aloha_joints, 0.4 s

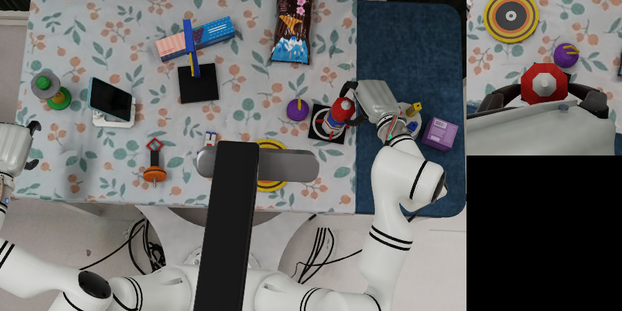R joints 86 -65 -55 -100 -51 67 47, 452 -262 159, -9 49 -86, 98 18 0, 51, tips -3 67 131, -2 138 138, -12 91 82, -30 90 78, -49 95 76. L joints -37 -45 39 -108 74 89 1, 324 443 185, 23 -29 -93, 96 -6 26, 65, tips 16 55 135, 17 138 143, 22 87 83, 39 88 76, 57 95 71. Camera 70 -19 1449, 20 1 -98, 5 -100 0
[-0.647, -0.789, 0.677, -1.879, 1.291, 1.562, 0.026, 0.62, 0.016, 0.055, 0.135, 0.017, 0.138, 0.143, 0.022, 0.087, 0.083, 0.039, 0.088, 0.076, 0.057, 0.095, 0.071, 1.508, -1.142, -0.952, -1.752, -0.884, 1.167, 0.814, 0.48, -0.003, 0.067, 0.131, -0.002, 0.138, 0.138, -0.012, 0.091, 0.082, -0.030, 0.090, 0.078, -0.049, 0.095, 0.076]

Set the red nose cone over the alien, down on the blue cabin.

[-0.647, -0.789, 0.677, -1.879, 1.291, 1.562, 0.026, 0.65, 0.016, 0.055, 0.135, 0.017, 0.137, 0.142, 0.022, 0.087, 0.083, 0.039, 0.088, 0.076, 0.057, 0.095, 0.071, 1.480, -1.179, -0.937, -1.724, -0.863, 1.177, 0.801, 0.02, -0.003, 0.067, 0.131, -0.002, 0.138, 0.138, -0.012, 0.091, 0.082, -0.030, 0.090, 0.078, -0.049, 0.095, 0.076]
